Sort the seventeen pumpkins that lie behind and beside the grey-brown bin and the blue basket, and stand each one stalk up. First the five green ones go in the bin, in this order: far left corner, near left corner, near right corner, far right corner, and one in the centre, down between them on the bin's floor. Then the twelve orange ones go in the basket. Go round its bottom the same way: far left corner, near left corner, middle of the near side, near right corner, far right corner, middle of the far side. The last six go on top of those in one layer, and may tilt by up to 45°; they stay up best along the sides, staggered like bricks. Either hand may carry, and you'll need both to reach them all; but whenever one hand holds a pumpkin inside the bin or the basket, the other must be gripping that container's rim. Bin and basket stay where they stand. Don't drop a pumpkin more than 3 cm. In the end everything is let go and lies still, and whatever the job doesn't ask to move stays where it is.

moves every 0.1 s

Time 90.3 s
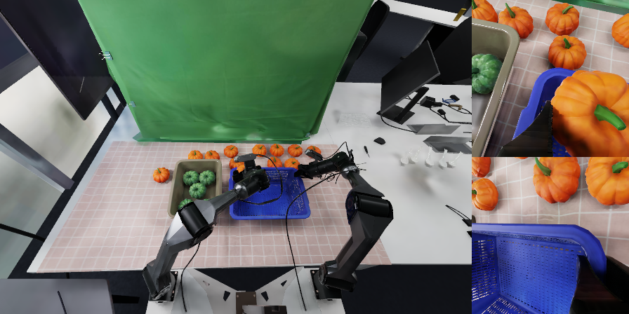C551 R579692378450582527585553498018 L517679374482577562596501526075

L499506496499499503500
L497504497499499503500
L497503497500499503500
L497503498500499503500
L498503498500499503500
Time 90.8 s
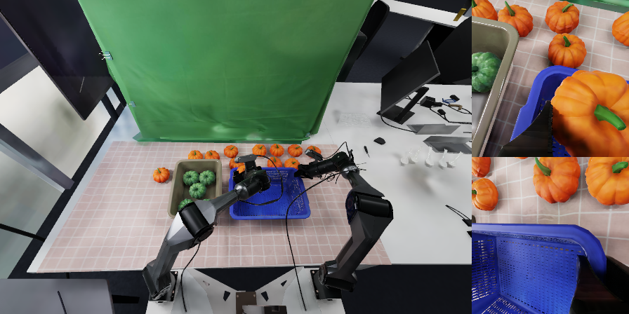C551 R579692378450582527585553498018 L517680374482577561596502527075

L497503498499499503500
L497503498499499503500
L498503498
L498502498
L498502498
L499502498
L498502498
L498502498
L498501498
L498501498
L498501498
L498502498
L498501498
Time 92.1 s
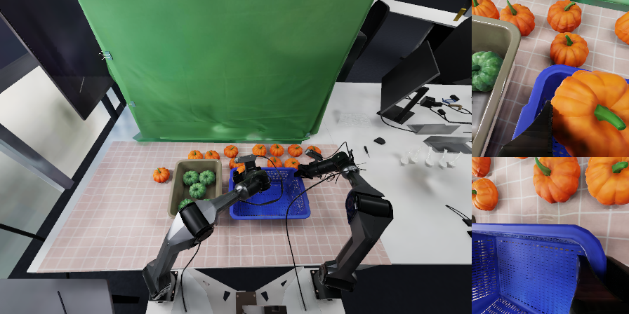C551 R579692378450582527585553498018 L517680374480577561596503527075

L499501498
L500501499
hold
L502507497
L504512495
